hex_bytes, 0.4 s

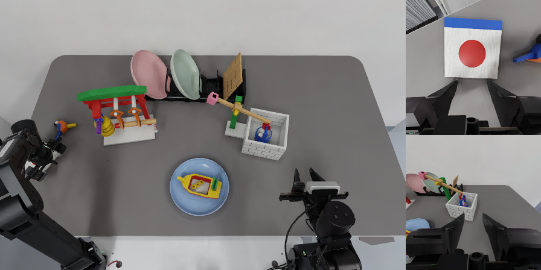R 289 691 232, -2 34 94, 100 1 2, 39. L -521 867 319, -21 97 11, 41 -1 91, 63. Camera 880, 1 89 45, 100 -1 0

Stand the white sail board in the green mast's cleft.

80080080080080080088F87984C8208538096DB406
